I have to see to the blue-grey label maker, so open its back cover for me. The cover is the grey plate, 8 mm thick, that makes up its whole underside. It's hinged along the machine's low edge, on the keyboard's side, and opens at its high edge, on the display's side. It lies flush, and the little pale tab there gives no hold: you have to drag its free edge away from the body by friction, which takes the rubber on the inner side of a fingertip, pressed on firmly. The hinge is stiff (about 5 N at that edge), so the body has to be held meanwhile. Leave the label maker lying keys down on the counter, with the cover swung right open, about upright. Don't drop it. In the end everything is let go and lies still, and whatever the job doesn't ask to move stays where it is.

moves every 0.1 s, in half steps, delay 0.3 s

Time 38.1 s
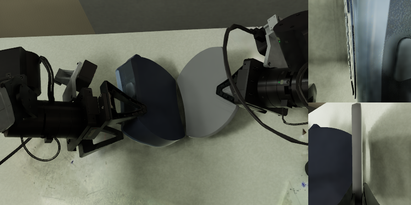C561 R499662337427557537563577507008 L461663325579560516560420507095

R518544480483502492493 L455552497491492531500
R518544480483502492493 L455552497491492531500
R518544480483502492493 L455552497491492531500
R518544480483502492493 L453556497491492525500
R518544478483502492493 L451560497492494519500
R518544478483502492493 L449564496493494513500
R516542478483502492493 L449566496493494511500
R516544478483502490493 L449566496494494515500
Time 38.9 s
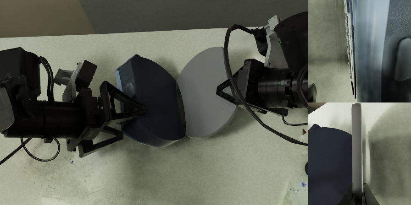C561 R499662337426556537563577507008 L461663325579559516559419507095

R516544478483502490493 L447566496494494519500
R516544480483502490493 L445566496493494527500
R516542480483502490493 L443566494493492531500
R516542480483502490493 L443566494492492535500
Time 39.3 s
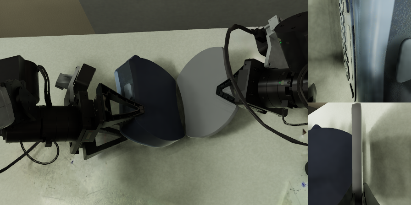C561 R499662336426556537563578507008 L461664325586549515549413506096

R518542480483502490493 L443568494490492537500
R516542480483502490493 L445568494490492537500
R516544480483502490493 L445568494490492537500
R516544478483502490493 L445568494490492537500
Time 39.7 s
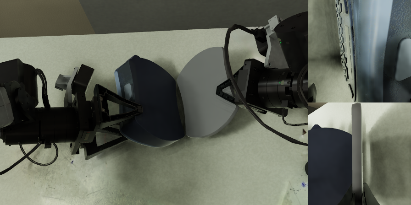C561 R499662336426556537563578507008 L461664326588546515546411504096

R516544478483502490493 L445568494490492537500
R516538482485502492493 L466544498495494525500
R514534482487502491493 L484520500499498512500
R514534482487502491493 L484520500499498512500
R512530485487502493493 L486500500499498506500
R511526487489502493493 L490482501502500502500
R511526487489502493493 L473470497
R511526487489502493493 L457458497
R509524487491502489493 L441444495501500506500
R506520485490502485493 L436436485499502510500
R506518485490502483493 L447444476495504511500
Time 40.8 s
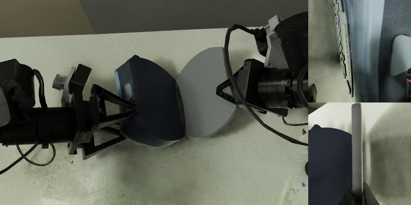C561 R499662336426556537563578507008 L459662326588546516546411504095

R502512486491502475493 L454442469492506521500
R498506484494502466493 L458438466487506530500
R498508484494502466493 L465444472487506530500
R494504483496502460493 L465448474487504532500
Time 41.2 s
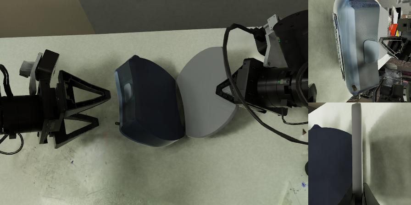C561 R498661337427558537564577506008 L450652328586546520547412502095

R490500483497500456493 L467458472481504532500
R486498481498500450493 L467464474483502530500
R484498482500500448493 L469466477485502528500
R482500482498500448493 L477484474484500520500
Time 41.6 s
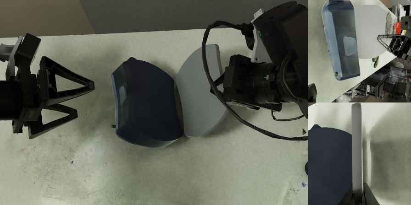C561 R496658336435566538573568507008 L446642327581556519557418500095

R480500484500498448493 L483494478485500514500
R480502484500498448493 L486502479487498511500
R478502484500498448493 L486500483489498509500
R490510485498498460493 L486500485491498509500
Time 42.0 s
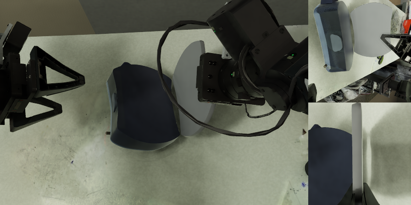C561 R491654335450577540586551508008 L443637326575564517564423501095

R492510487498498464493 L487500487491498509500
R492512487498498468493 L489498491493500507500
R492512487496498468493 L493498495497500506500
R495512489499500470493 L496500496
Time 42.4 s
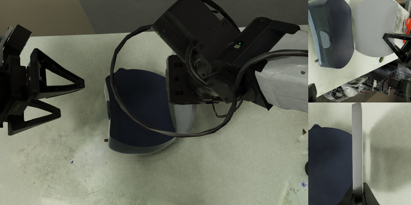C561 R486651335467584542594532510008 L443637325574565515566425504095

R497512488497500474493
R495512489497500474493
R499514490498500478493
R499514490498500478493
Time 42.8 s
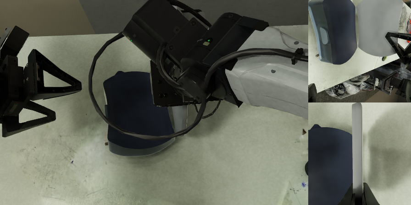C561 R483650334476587543597522511008 L442637324572568514568427505095

R497512488496498478493
R499512490496500480493
R503514492496500484493
R507514489495498489493
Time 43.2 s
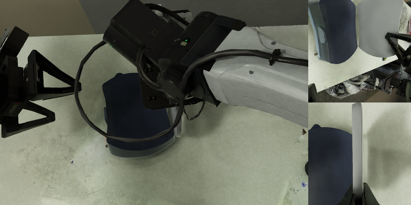C561 R481650334482588544598514511008 L441637323572568514568427505095

R507516489495498491493
R507514491495500491493
R507516489495498491493
R509514491495500491493
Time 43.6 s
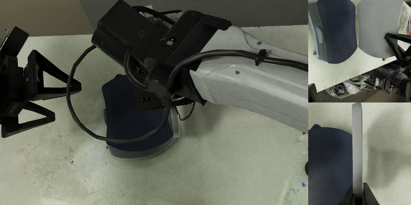C561 R480650334485588544599511511008 L441637323572568514568427505095

R509514491495500492493
R511514493495500492493
R511514493497500492493
R511514493497500492493
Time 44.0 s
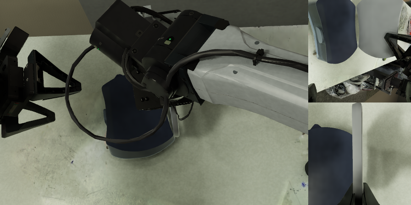C561 R479650334486589544599510511008 L441637323572568514568427505095

R506508495498500496540
R500500498500500500540
R490494503502500504540
R466462522514500521515
R462436520519500524508
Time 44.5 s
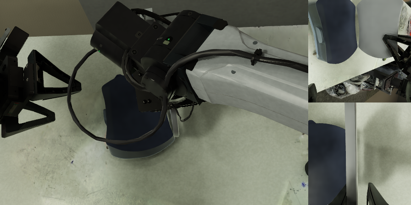C561 R482653332492591540599504511032 L441637324572568514568427505095

R460418519521500528500
R460392506521498528500
R462368498521498530500
R465352496524498532500
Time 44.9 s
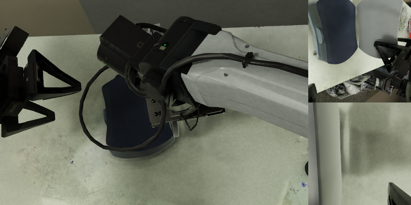C561 R486657329499594535599498510060 L441637324572568514568427505095

R463360508526500533500
R463362510526500535500
R461376514526502535500
R461382512526500535500
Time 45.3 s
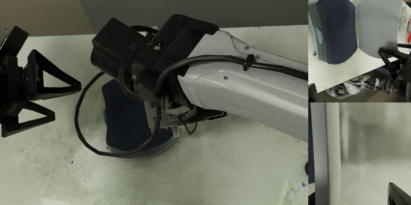C561 R487652324501595532599495512060 L441637324572568514568427505095

R458390519526500535500
R454396523526500537500
R453402529526500537500
R453408529526500537500
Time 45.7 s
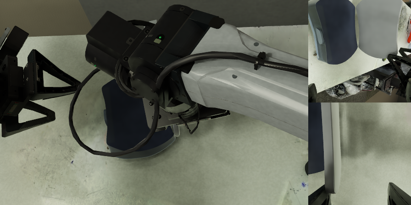C561 R488646322502595532599494511060 L442637324572568514568427505095

R451408530528500537500
R451410532527500539500
R455418529526500535500
R457434527522500532500
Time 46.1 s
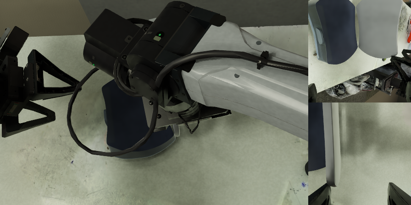C561 R488644321502595532599494511060 L442637324572568514568427505095

R462462524517500522500
R468488520510500515500
R477502515505500509500
R483506510503500506500
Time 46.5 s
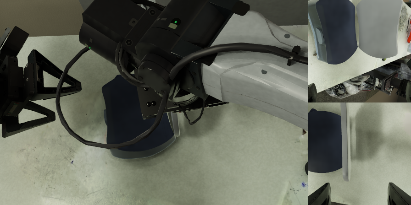C561 R486634323492591540599504511060 L442637324572568514568427505095

R491508505
R496510502
R500512500
R502512498
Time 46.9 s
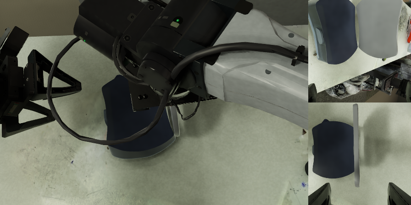C561 R483632325487589544599509511060 L442637324572568514568427505095

R502512498
R502512498
R502512498
R502512498
R502510498
R502506498
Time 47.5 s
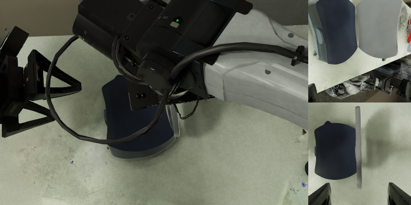C561 R482632325486589544599510511060 L442637324572568514568427505095

R502504498
R502502498
hold
hold
